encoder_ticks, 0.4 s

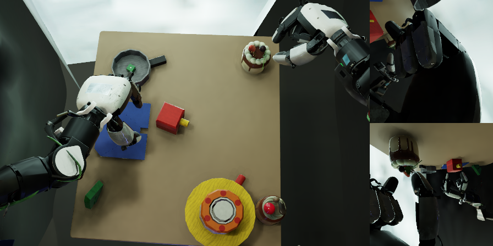R joints -29 -78 115 -53 21 31, 616 -195 84, -4 94 -35, -100 -4 -1, 25, tips 43 99 65, 46 48 71, 22 75 5, 35 74 -9, 46 75 -28. L joints 35 -60 52 109 38 -78, 445 104 51, -1 -82 -57, 100 -3 1, 55, tips 37 -114 75, 39 -34 77, 22 -73 14, 36 -74 -2, 50 -73 -16. Camera 174 10 870, 31 -1 -95, 5 -100 3
1723,1165,3356,1446,2292,2405,25,43,99,65,46,48,71,22,75,5,35,74,-9,46,75,-28,2447,1360,2636,3286,2481,1163,55,37,-114,75,39,-34,77,22,-73,14,36,-74,-2,50,-73,-16

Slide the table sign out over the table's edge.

1722,1157,3358,1461,2289,2394,32,44,98,65,46,48,71,22,75,5,35,74,-9,46,75,-28,2489,1272,2678,3314,2535,1135,60,37,-114,75,39,-34,77,22,-73,14,36,-74,-2,50,-73,-16
